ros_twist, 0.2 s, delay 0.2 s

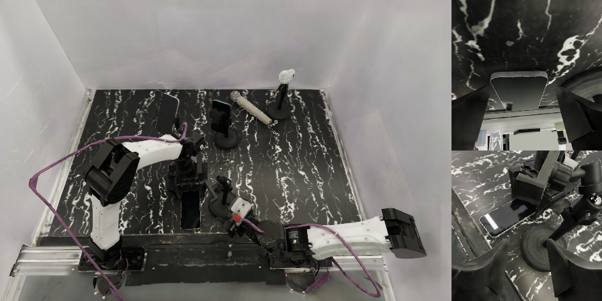R 112 -58 135, 62 76 -18, 78 -61 13, 51. L 224 63 24, -13 -11 -99, 6 -99 10, 90. Camera -177 -42 939, 54 -3 -84, -2 -100 2

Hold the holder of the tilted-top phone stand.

right_twist: {linear: {x: -0.015, y: 0.024, z: 0.090}, angular: {x: 0.27, y: -0.02, z: -0.31}}
right_gripper: {position: 0.052}
left_twist: {linear: {x: 0.003, y: -0.003, z: -0.014}, angular: {x: 0.00, y: 0.01, z: 0.00}}
left_gripper: {position: 0.091}
